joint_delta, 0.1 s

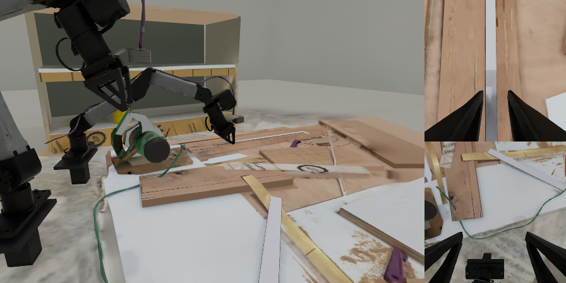R joints -13 75 90 -79 -5 -12, 273 -275 292, 44 0 -90, 2 -100 1, 90. L joints 0 151 132 -41 -10 -15, 620 261 32, 49 18 -85, 31 -95 -2, 34. Camera 371 -874 381, 14 95 -29, 99 -15 0

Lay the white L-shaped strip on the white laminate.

L505506481524509503499
